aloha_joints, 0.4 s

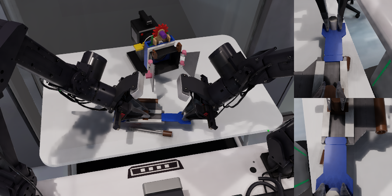R joints 27 68 25 -18 -30 -46, 179 -120 71, 11 62 -77, 98 -20 -2, 15. L joints -34 99 42 0 49 54, 206 -5 76, -20 -83 -53, -97 23 1, 15. Camera -271 78 698, 64 -12 -76, -19 -98 0
[-0.587, 1.732, 0.732, 0.002, 0.860, 0.947, 0.17, 0.463, 1.190, 0.434, -0.320, -0.531, -0.795, 0.17]

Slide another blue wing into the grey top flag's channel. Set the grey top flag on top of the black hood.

[-0.587, 1.732, 0.732, 0.001, 0.862, 0.947, 0.00, 0.493, 1.207, 0.439, -0.295, -0.504, -0.766, 0.00]
